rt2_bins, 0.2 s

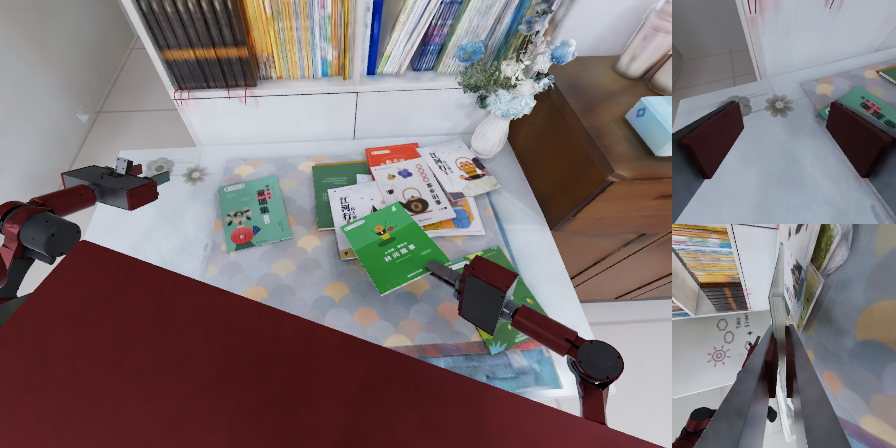R 420 -81 119, 40 87 -29, -13 -26 -96, 5. L 430 607 143, 84 3 -53, 4 -100 0, 69. Base. Head 19 57. Camera 91 18 725, 51 18 -84, 33 -94 0

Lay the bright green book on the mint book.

0 136 173 127 131 131 126 255 128 128 128 128 128 128 62 128 128 128 128 128
